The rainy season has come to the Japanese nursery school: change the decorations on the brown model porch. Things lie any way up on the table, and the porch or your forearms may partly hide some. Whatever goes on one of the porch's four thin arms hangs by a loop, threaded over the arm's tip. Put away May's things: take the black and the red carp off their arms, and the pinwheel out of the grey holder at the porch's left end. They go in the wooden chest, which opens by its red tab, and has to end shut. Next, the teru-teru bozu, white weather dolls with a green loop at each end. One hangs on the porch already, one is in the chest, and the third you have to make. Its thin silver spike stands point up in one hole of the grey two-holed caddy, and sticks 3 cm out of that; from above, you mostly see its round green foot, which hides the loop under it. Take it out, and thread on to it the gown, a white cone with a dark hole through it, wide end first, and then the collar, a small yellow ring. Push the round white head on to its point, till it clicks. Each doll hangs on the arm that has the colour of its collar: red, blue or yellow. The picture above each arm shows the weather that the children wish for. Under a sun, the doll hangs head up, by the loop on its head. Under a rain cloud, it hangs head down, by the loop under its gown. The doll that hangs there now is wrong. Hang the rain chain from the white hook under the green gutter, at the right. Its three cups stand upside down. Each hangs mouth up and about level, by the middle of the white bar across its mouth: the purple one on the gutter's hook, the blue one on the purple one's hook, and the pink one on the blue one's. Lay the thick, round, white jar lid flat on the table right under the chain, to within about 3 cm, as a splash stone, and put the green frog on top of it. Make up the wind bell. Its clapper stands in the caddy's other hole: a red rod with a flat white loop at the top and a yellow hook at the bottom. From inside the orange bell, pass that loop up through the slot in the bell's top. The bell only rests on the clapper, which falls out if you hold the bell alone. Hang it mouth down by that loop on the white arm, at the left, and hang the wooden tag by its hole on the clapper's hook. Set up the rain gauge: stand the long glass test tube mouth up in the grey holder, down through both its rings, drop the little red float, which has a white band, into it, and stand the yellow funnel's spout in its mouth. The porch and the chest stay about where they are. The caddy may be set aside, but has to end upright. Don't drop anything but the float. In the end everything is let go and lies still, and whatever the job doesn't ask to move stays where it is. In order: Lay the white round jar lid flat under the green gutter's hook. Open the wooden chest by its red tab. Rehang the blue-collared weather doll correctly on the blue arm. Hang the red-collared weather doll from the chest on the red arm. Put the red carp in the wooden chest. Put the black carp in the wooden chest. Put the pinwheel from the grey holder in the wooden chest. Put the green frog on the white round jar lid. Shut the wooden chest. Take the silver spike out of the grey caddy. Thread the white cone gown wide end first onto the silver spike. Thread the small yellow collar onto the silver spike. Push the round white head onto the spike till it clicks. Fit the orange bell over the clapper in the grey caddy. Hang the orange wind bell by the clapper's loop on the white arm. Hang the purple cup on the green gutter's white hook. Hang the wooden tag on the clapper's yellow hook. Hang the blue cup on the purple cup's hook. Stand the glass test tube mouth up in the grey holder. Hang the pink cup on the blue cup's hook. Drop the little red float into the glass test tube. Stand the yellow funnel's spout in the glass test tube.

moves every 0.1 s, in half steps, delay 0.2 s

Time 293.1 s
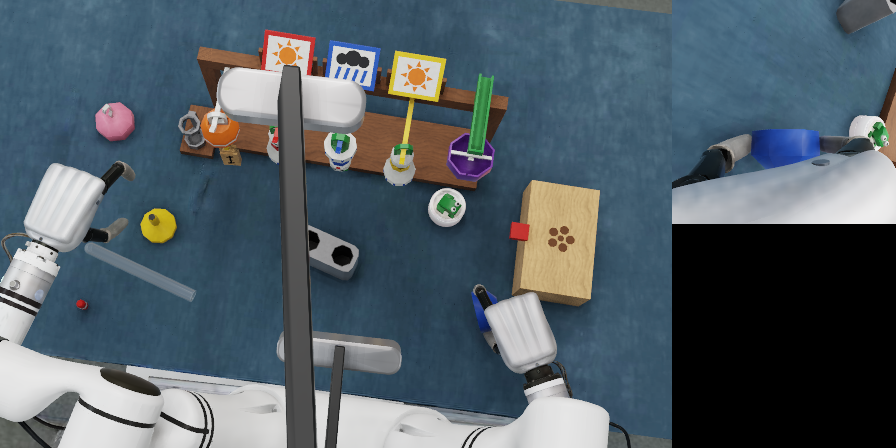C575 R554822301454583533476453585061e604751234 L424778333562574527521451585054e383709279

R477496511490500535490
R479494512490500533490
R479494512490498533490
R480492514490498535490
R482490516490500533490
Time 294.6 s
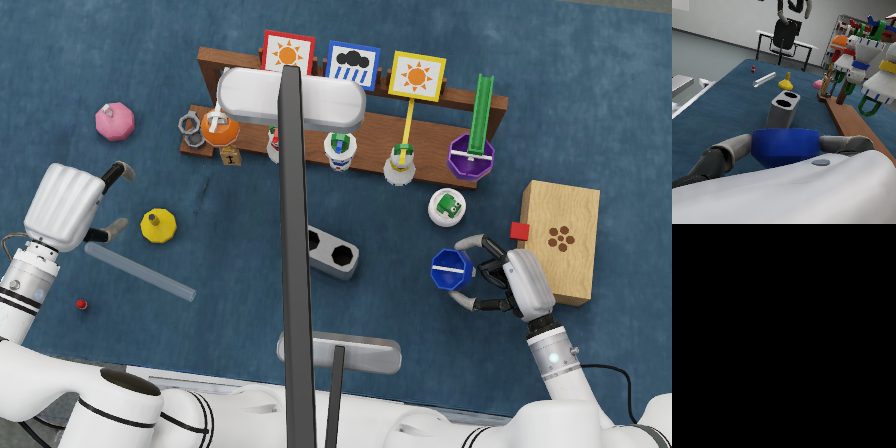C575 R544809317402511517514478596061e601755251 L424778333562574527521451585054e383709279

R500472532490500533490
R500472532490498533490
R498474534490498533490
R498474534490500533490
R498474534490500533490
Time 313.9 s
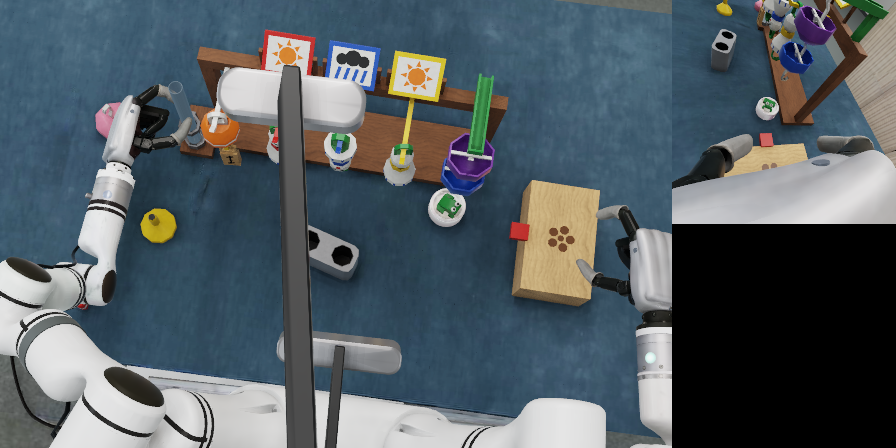C575 R586779319435557551534462586060e617713238 L439806377593501536464500593037e402746293

L500494502
L500496502
L498496502
hold
hold
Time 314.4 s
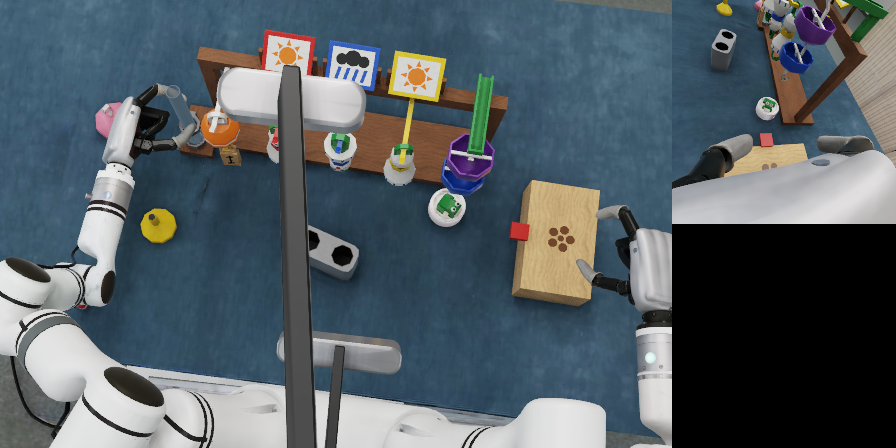C575 R586779319435557551534462586060e617713238 L438805377593500536464499593040e401745293

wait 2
L473500491
L443500480
L447504480
L455516493493490511540
L452524504484482518540
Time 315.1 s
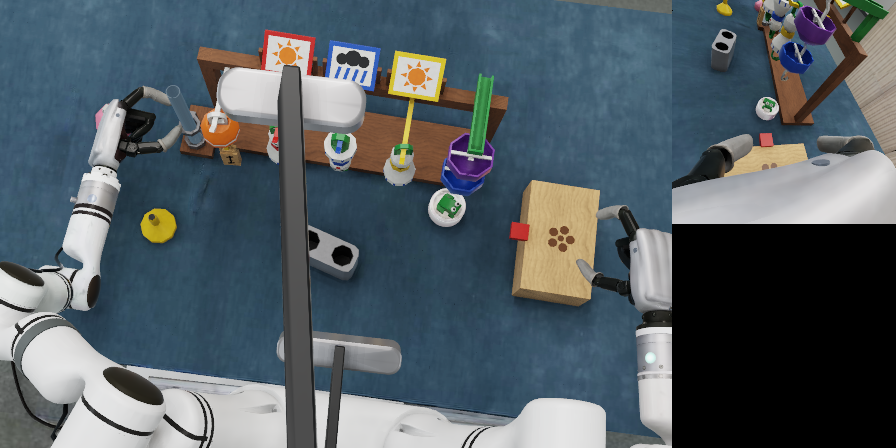C575 R586779319435557551534462586060e617713238 L431805375593500537463499593040e399744292

L449526512480476518523
L461526515480476518508
L472522515480476518505
L472518517480476518500
L470512522480476518500
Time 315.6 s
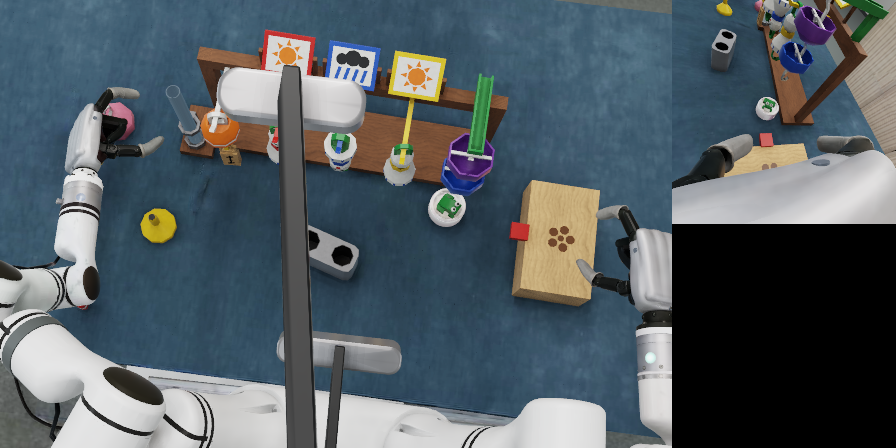C575 R586779319435557551534462586060e617713238 L420812378582525552446504584079e397737293

L469508526482476520500
L469506526482476520500
L468510522482476520500
L469518512482476520500
L470528501480476520500
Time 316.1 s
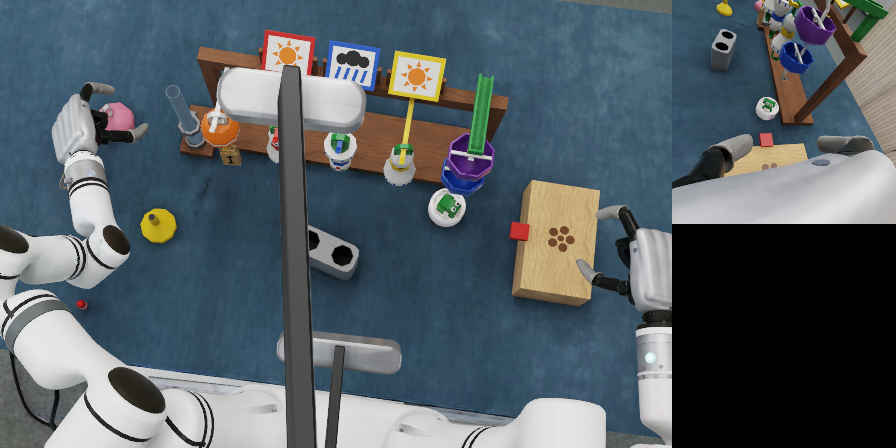C575 R586779319435557551534462586060e617713238 L410815383561550561428504569079e401731301

L475532491480478516500
L481528490483482512500
L485524490487486512500
L493514495493492507500
L495512493494494505500
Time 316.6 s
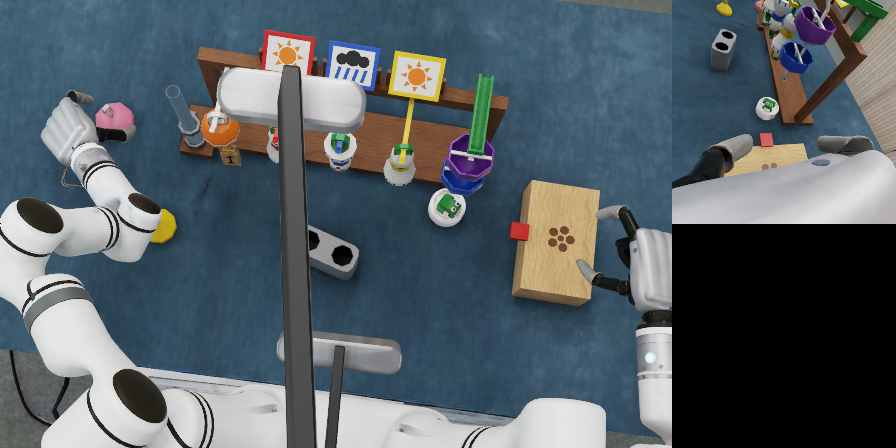C575 R586779319435557551534462586060e617713238 L403822382541568561416502554079e409731308

L493514493493492507500
L493514493493492505500
L495510494494494505500
L493510493494494505500
L497512492494496505500
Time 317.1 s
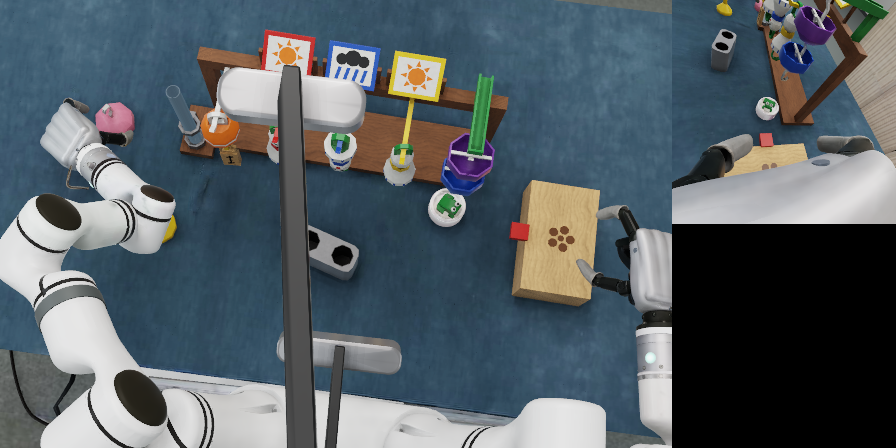C575 R586779319435557551534462586060e617713238 L401824380534573559413501549079e413733309

L495512493494494505500
L498510496496496502500
L500504500
hold
hold
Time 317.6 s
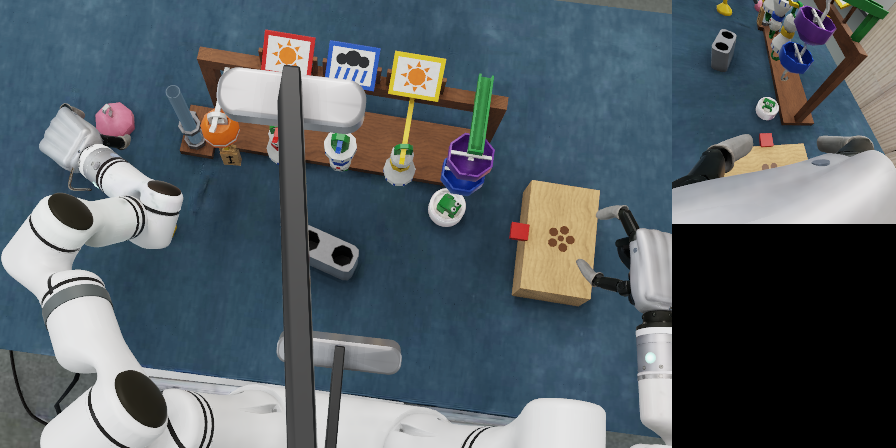C575 R586779319435557551534462586060e617713238 L400826380529576558411500546079e416736310

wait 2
L507514507
L510522513
L512524515
L508518513
L507514511
L507510505
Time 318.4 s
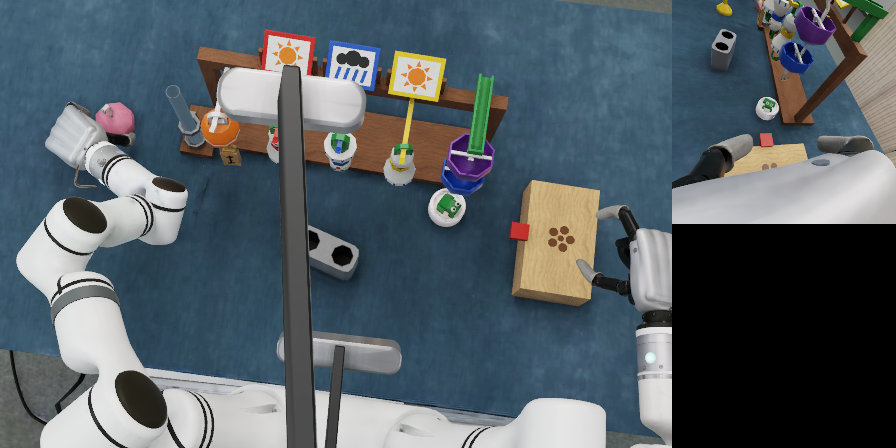C575 R586779319435557551534462586060e617713238 L401830382529576557411500546079e419739310

L504508504498500500492
L505510506498500500492
L507510509
L507512507
L505508506
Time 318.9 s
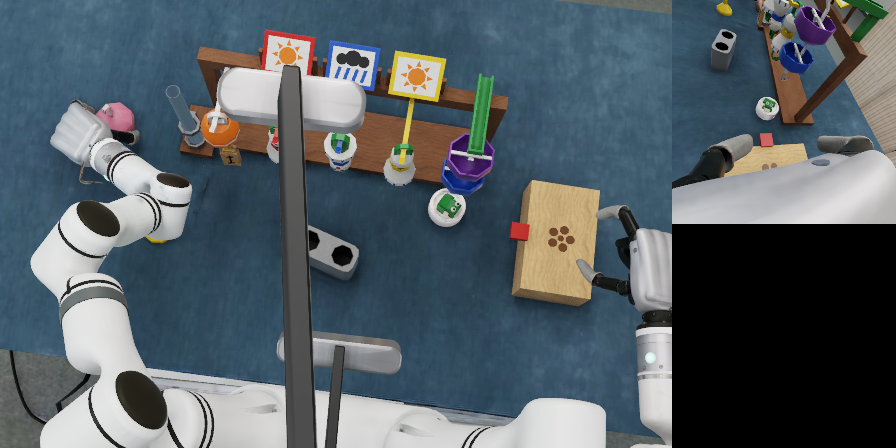C575 R586779319435557551534462586060e617713238 L402833384529577557411500546077e422742310

L502504502
hold
L502502500500500500460
L502502500500500500460
L502502500500500500460
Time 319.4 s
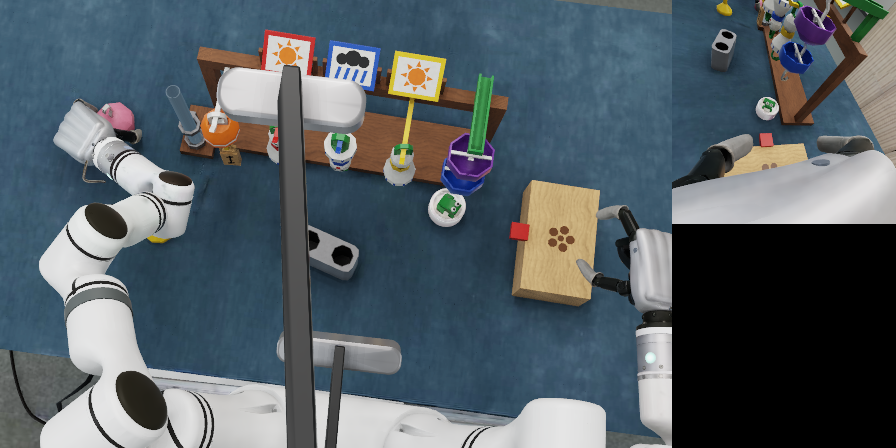C575 R586779319435557551534462586060e617713238 L403834385529577557411500546061e424743309

L500500500500500500460
L500500500500500500460
hold
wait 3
R472504501498496514520 L500472500
R444506502495492531520 L500442500
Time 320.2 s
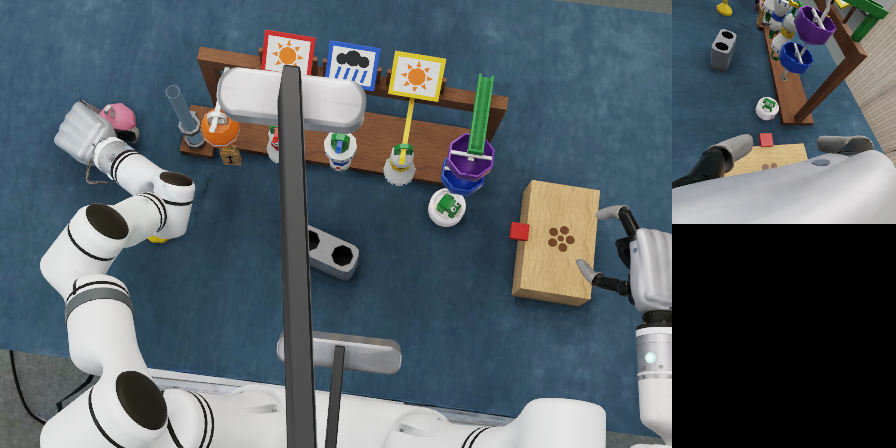C575 R586779319435557551534462586060e617714239 L403834385529577557411500546061e422741310

R430510502494490537511 L509430493499498494490
R432510504496490535505 L526436479494496485490
R434508504496490533500 L541454467489492475490
R436508501496490533500 L546464462489492471490
R458508501496492521500 L533480472494494479490
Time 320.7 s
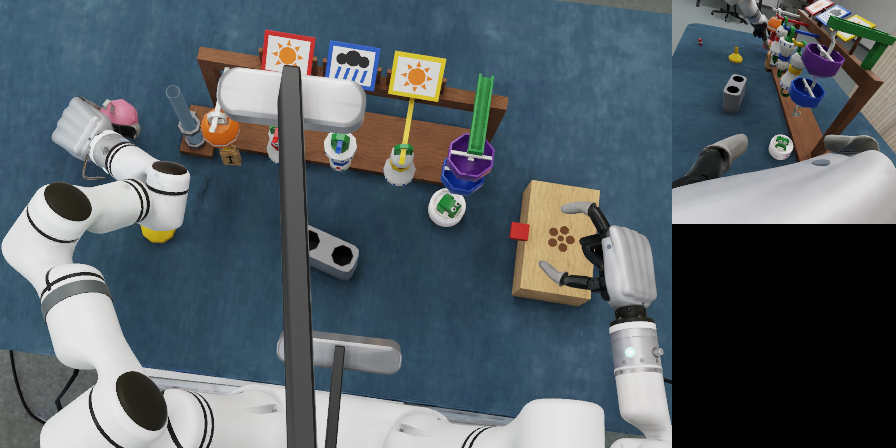C575 R571780320417536543537476590072e617719242 L408821380536576554410512543061e415728312

R458508501496492521500 L529482471492494479490
R448506502495492529500 L538478461489492473490
R458506501496494521500 L529480472492494481490
R460506501496494521500 L531480470492494481490
R450506502495492527500 L540476461489492473490
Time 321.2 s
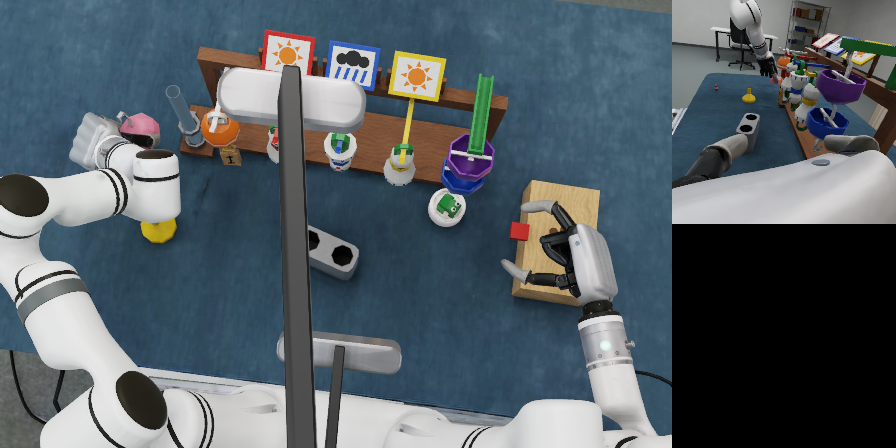C575 R560781321409518537535487593072e616726245 L419816372549572550413534536061e408717310

R456506501496492521500 L531480470492494479490
R458504501498492520500 L531478472492492481490
R450504502497492527500 L542474463489492475490
R456506501496492521500 L533480472492494479490
R456506501497492523500 L533480472492494479490
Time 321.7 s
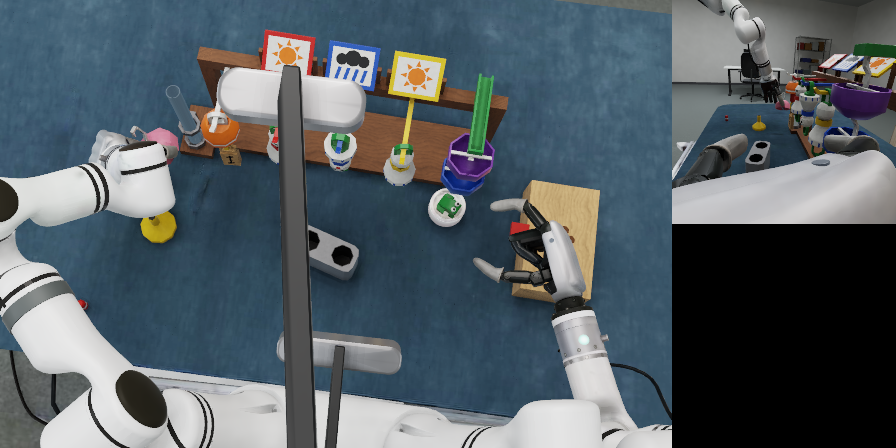C575 R548782321405497531531497595072e614733248 L429810363561565546421555527061e404710307

R450504502495492529500 L544476467489492475490
R456504499496492521500 L535480474492492481490
R458504501496492521500 L535480476492492479490
R450506502495492527500 L545478469489492473490
R456506499496492521500 L536482478492494479490
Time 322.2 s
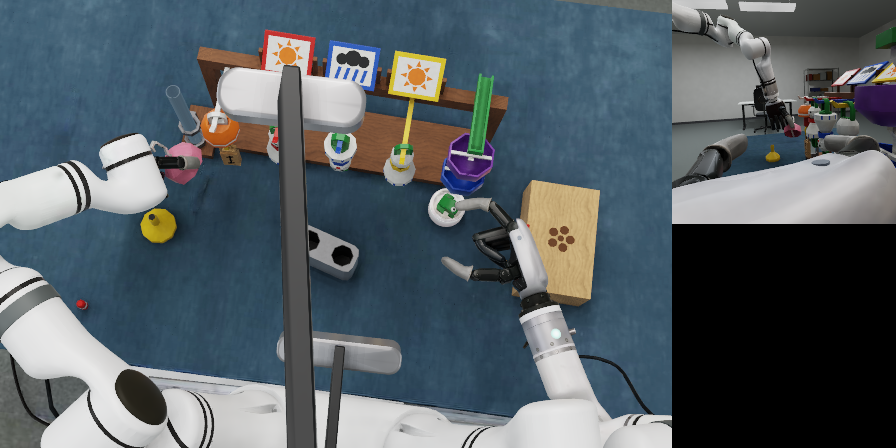C575 R538782322406478526525506597072e610741252 L439805355570556545432571517061e400706303

R458504501496492521500 L538482480492494481490
R452504504495492527500 L549478474489492475490
R458504503496492521500 L540482479490492479490
R458506503496492521500 L538484482490492479490
R452506505495490527500 L550480478489492475490
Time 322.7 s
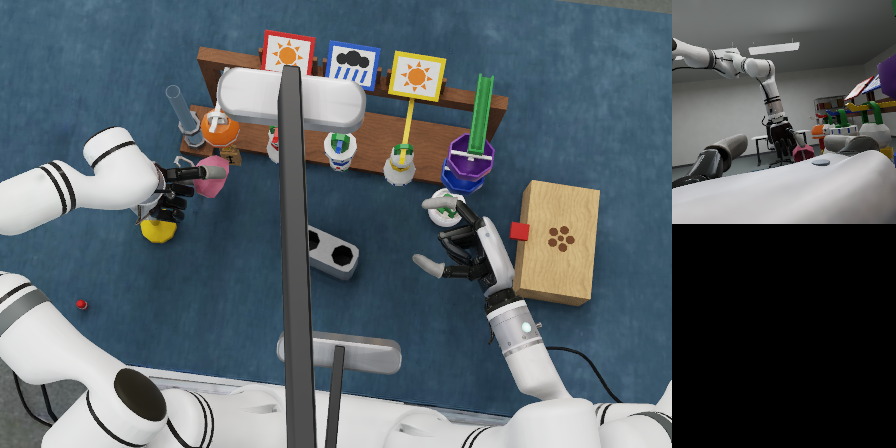C575 R527783323411459521516515598072e605749256 L452800349578545544448585507061e397705300

R458502503498492520500 L540486483492492481490
R480502500501498506500 L544486483490494479490
R496500502 L554482478487492473490
L542486483492492479490
L542486483490494479490
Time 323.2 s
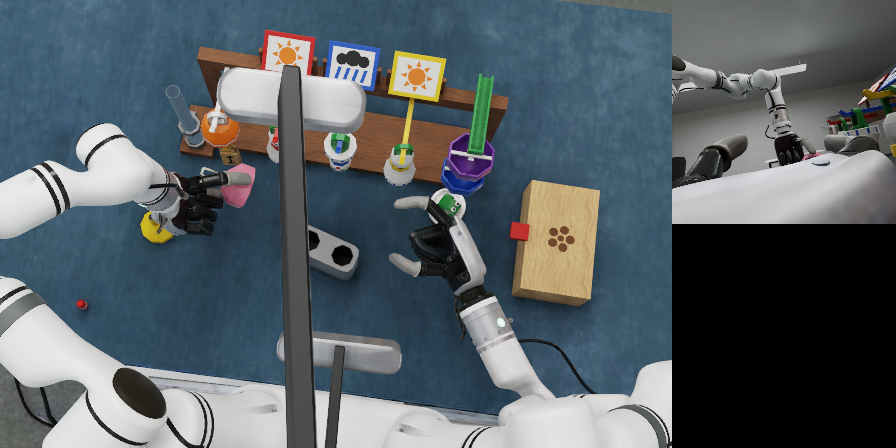C575 R520784323416449518509519598072e600755259 L464795343583532545466594495061e396707299

L554482478487492473490e496516496
L542486483490492481490
L542486481490494481490
L554482476487494473490
L542486481490494479490
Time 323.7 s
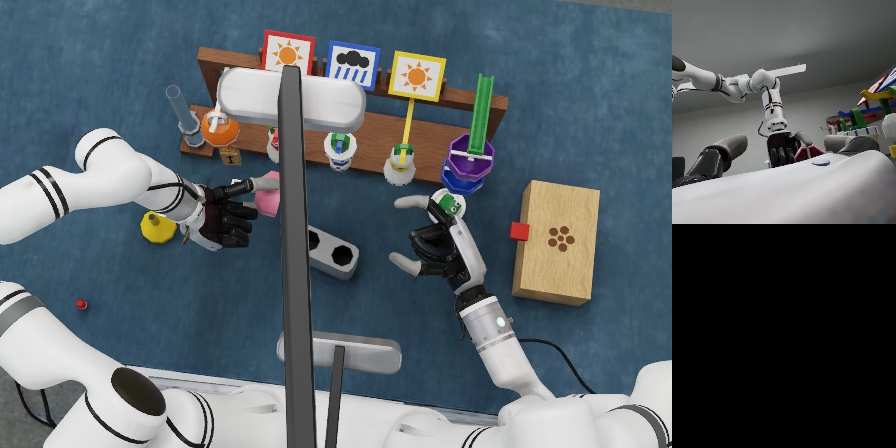C575 R520784324416448518510519598072e600755259 L476791339586520548485598485061e394711298

L542484483490494479490
L554478478487492473490
L542484481490494479490
L540484481488494479490
L552478480485492474490
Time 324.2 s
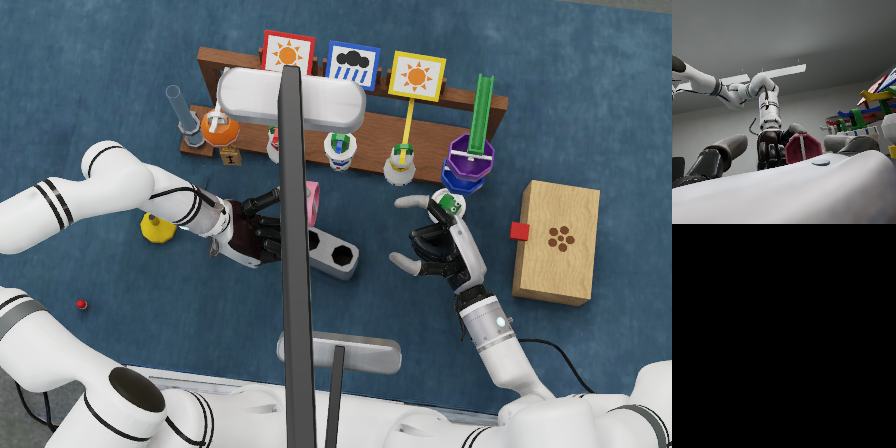C575 R520784324416448518510519598072e600755259 L488787333586507550506597475061e393719297

L540482483490494481490
L536482484490494481490
L538482484490494479490
L540482483490496479490
L521490492495496489490
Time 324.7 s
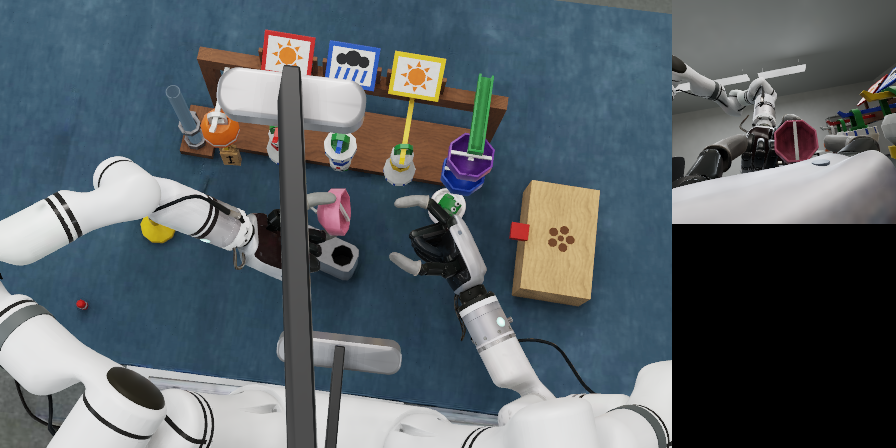C575 R520784324416448518510519598072e600755259 L499781329584496555526591467061e394726295

L517492494495496491490
L519492492493498491490
L519492490493498491490
L513494494495496493490e503524492
L511494495495498493490e501522492
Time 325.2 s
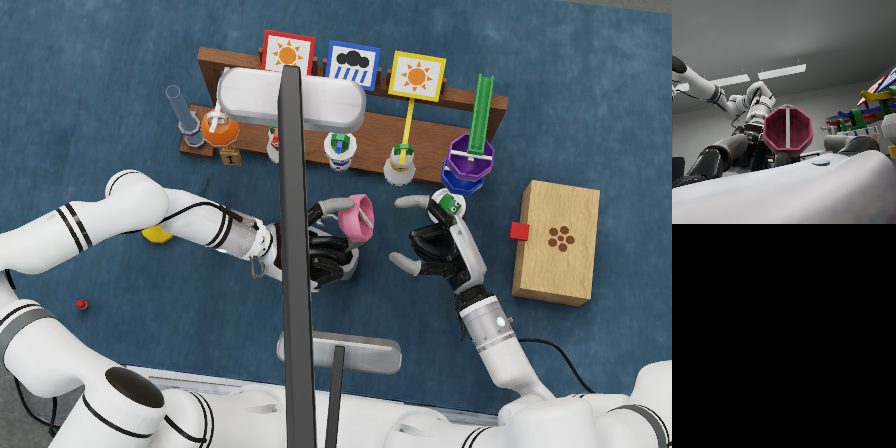C575 R520784324416448518510519598072e600755259 L505779327582491557536586463061e395731294

L511494495497498494490
L510496497497498494490
L509498495497498494490
L507498495495498494490
L506500497
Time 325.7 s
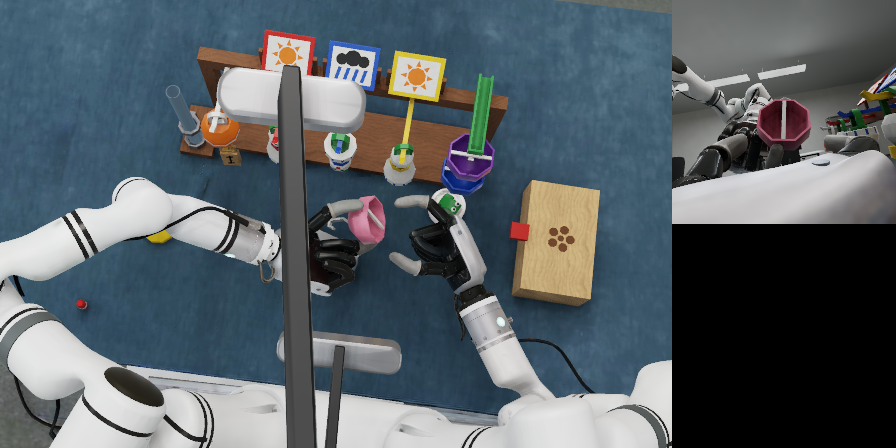C575 R520784324416448518510519598072e600755259 L508777326580487559541582461061e395735293

L502502498
L498502500
hold
R478486503496502500500
R458472505492504499500
R456470503494502503496
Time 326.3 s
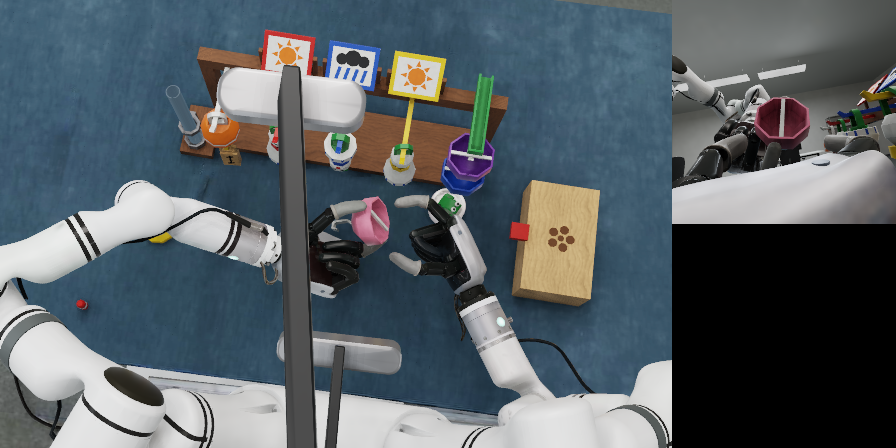C575 R519783324416450519511519598072e599755259 L509777325580487559543581461061e396736293

R468478506
R482490504
R492494501
R498500498498498500460
R498500498498498500460
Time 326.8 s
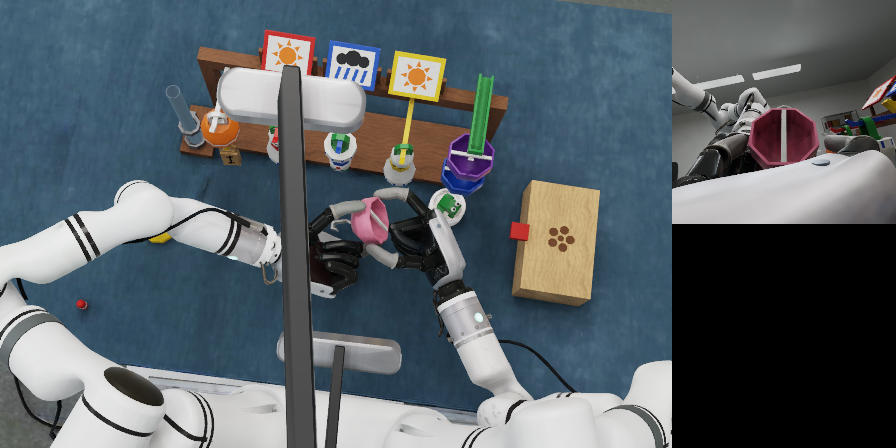C575 R512779325417449522512521597072e598756259 L509777325580487559543581460061e396736293

R500500500500500500460
R500500500500500500460
R500500500500500500460
hold
hold
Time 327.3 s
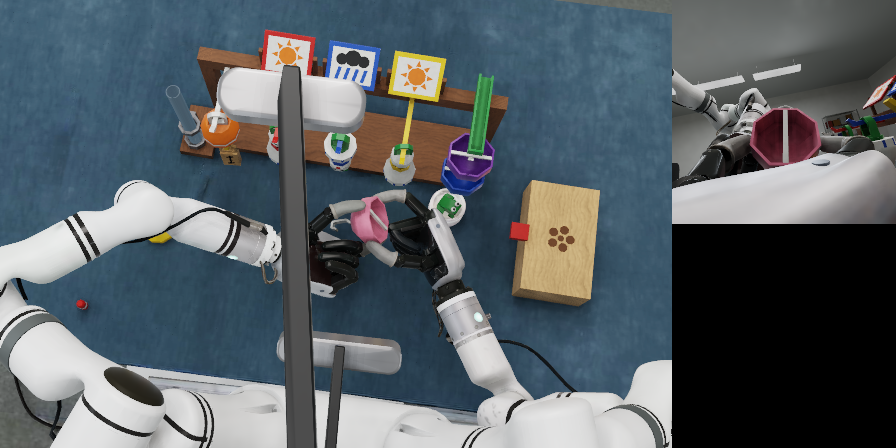C575 R512779325417449521511522597061e598756259 L509777325579487559543581460061e396736293

hold
hold
L502500498500500500523
L502500500500500500523
L500500500500500500516
L500500502500500500506
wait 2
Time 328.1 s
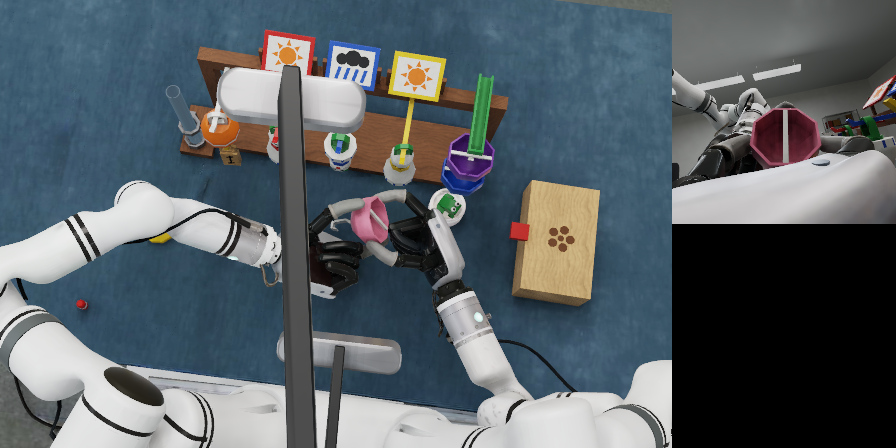C575 R512778325417449521511522597061e598756259 L509777325580487559543581460073e395736292

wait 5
L476504483
L452508465
L461508474
L464510486509502507500
L454514489521506512500
L449520498528506517500
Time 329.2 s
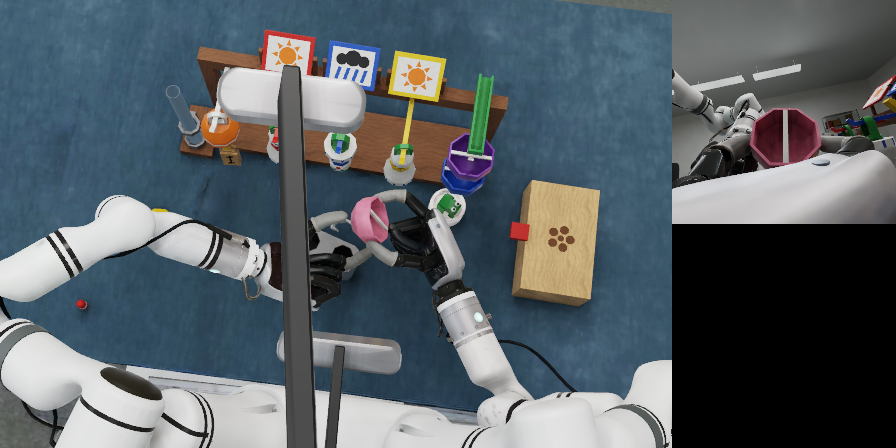C575 R512779325417449521511522597061e598756259 L502778320581486558541583462073e390735286

L458518503528508519500
L462516506530508517500
L460516507530508517500
L460518507528508517500
L462516506528508517500
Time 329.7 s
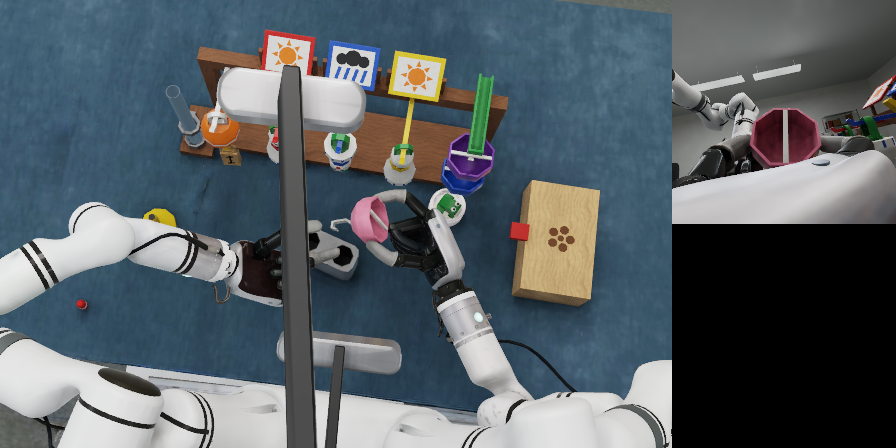C575 R512779325417449521511522597061e598756259 L491782320587484547526595483073e386729281

L476510503517504510500
L478510503515504510500
L476512503517506512500
L474512503517506510500
L484506500511502505500e494502487
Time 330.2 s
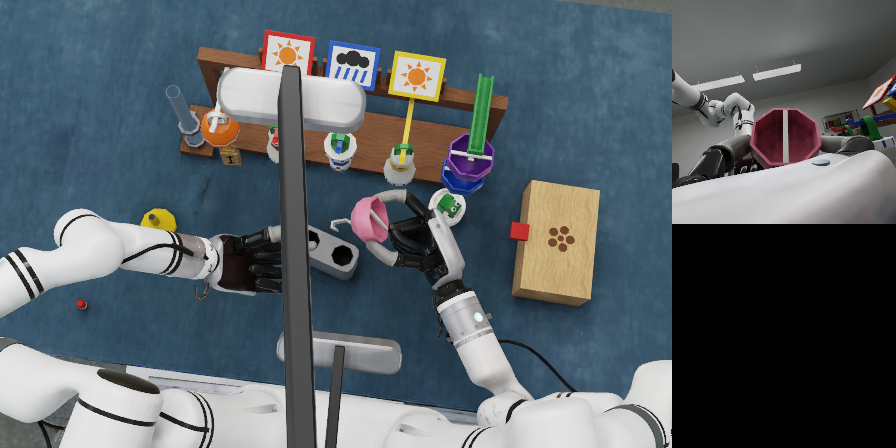C575 R512778325417449521511522597061e598756259 L485785322591486539515599501073e384725278

L486506502509500505500
L488506501509502507500
L486506502509502507500
L486506502509504507500
L486506502511504505500
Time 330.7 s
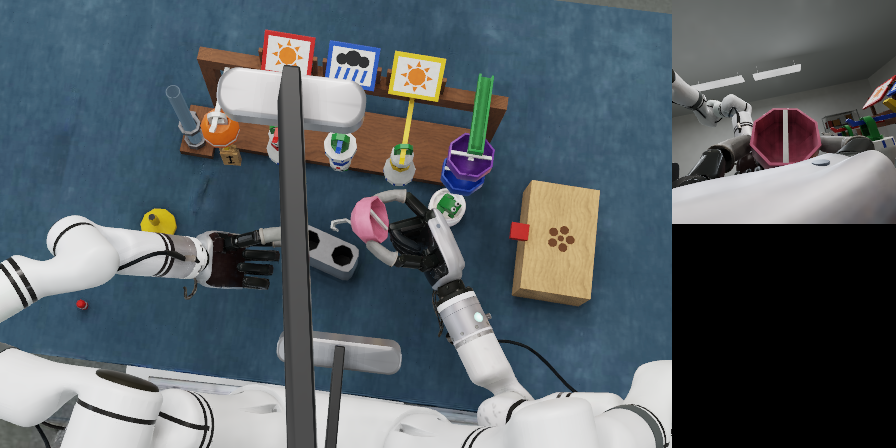C575 R512778325417449521511522597061e598756259 L481786322593487535510599510073e383724276

L486506502511502505500
L490506499
L496502498
hold
hold
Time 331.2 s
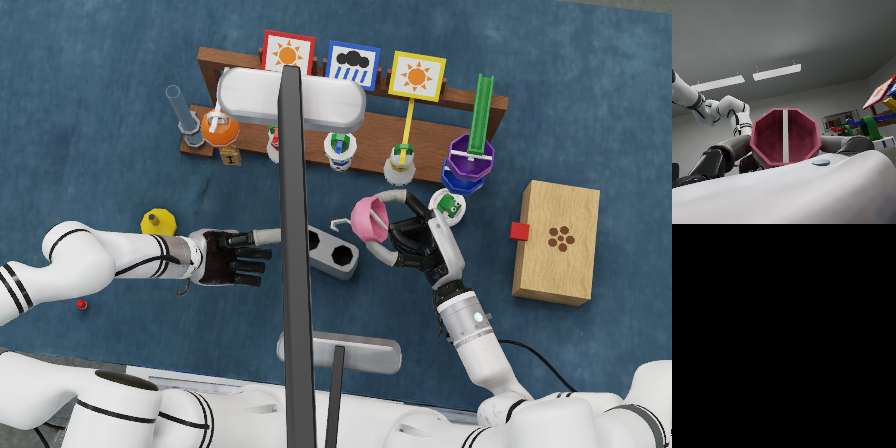C575 R512778325417449521511522597061e598756259 L479787322594488533507598516073e382723274

L496502500
L496502500
hold
L494506501500500504500e500498502
L480522500501500510500e500496500
L464544498502502518500e500496500
L441564499503502528500e500496500
L422576501504502536500e498494498
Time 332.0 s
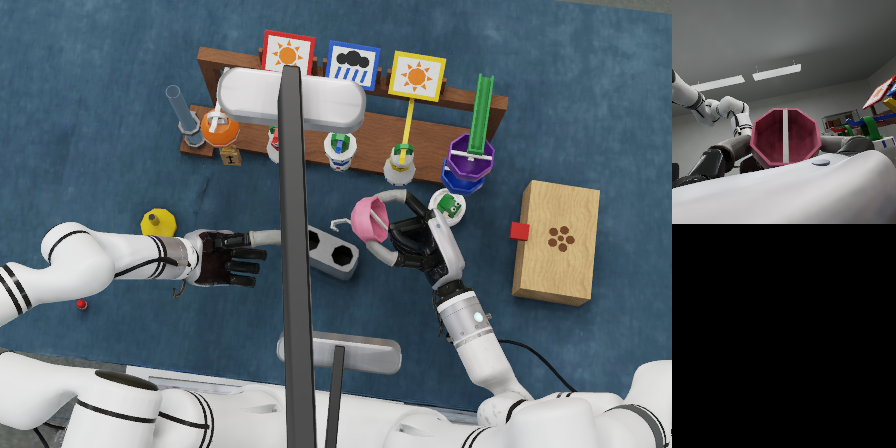C575 R512778325417449521511522597061e598756259 L475792322594494532501599517073e382722274

L405580501507504541500e498492496
L392580502509504545500e498490496
L380576506509504547500e498490496
L372566509510506549500e498490496
L373554513511506547500e498490496
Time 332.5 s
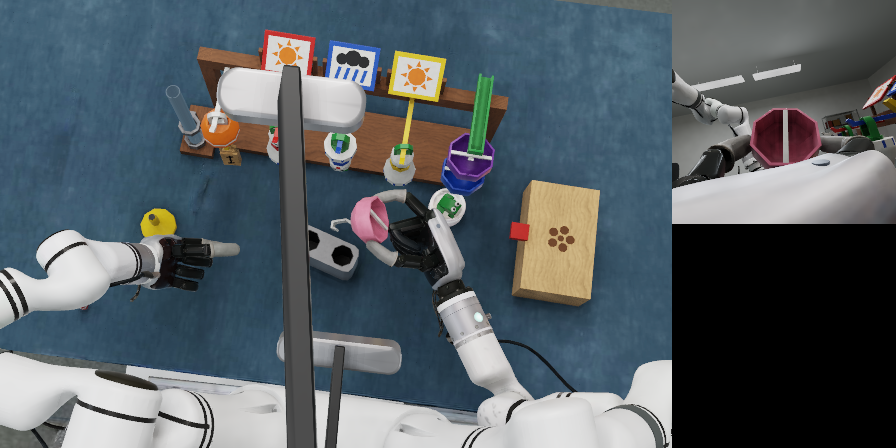C575 R512778325417449521511522597061e598756259 L450812323591527530465591525073e381721273

L377540514513506545500e497490494
L387528513513506541500e497492494
L401518513512506535500e498492496
L419510513509504529500e500494498
L441506509506504521500e500496498
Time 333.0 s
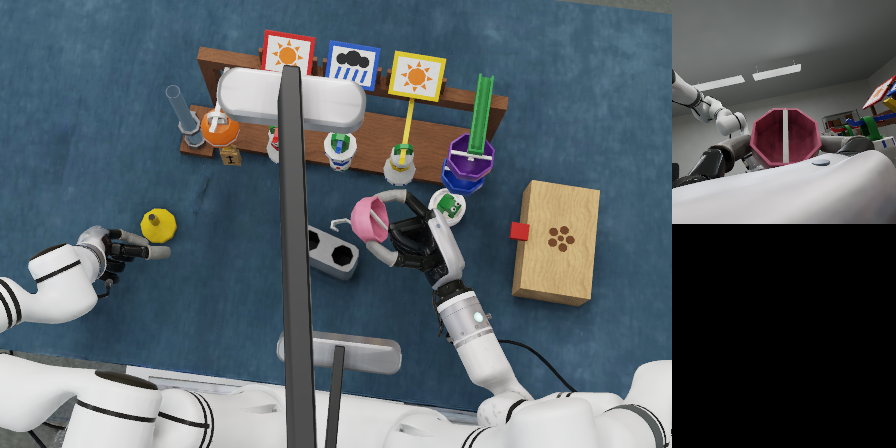C575 R512778325417449521511522597061e598756259 L421821328577556531436568537073e381719272

L466502506503502512500e500498500
L484500502e500498500
L494500501
hold
hold
